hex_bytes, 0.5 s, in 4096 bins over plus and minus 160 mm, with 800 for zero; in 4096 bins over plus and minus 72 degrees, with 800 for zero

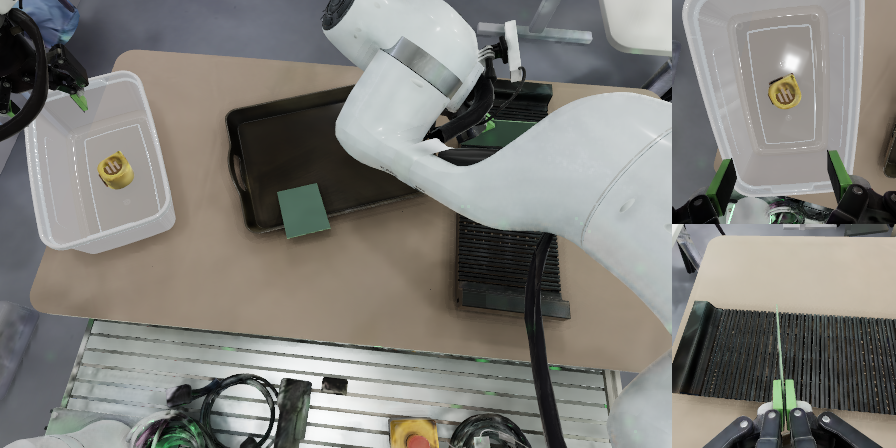R 245 591 418, 71 71 3, 2 3 -100, 2. L -426 544 402, 0 100 0, 94 0 35, 83. Camera 762, 0 93 37, 100 0 0

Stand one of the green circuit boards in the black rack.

780742AF4704941864FFF800800800800800800019
